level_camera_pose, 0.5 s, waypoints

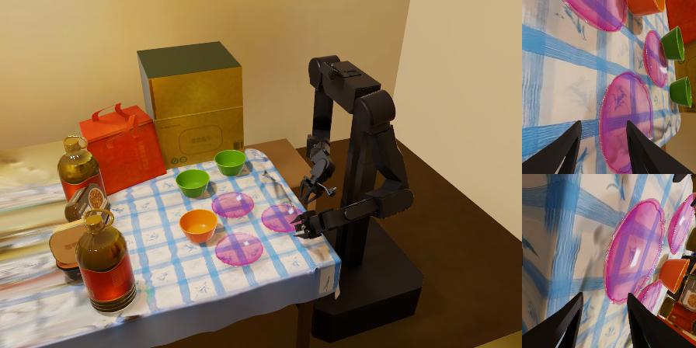R 179 1173 1522, -54 71 -45, -55 -70 -45, 44. L 130 1169 1338, -73 58 35, -25 -71 66, 45. Camera 1243, 0 56 83, 100 0 0
R545793630446571455445430455044 L532792584427558535475429566045

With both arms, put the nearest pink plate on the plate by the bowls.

R540800625446571455445429455046 L530800590427558536475429566046
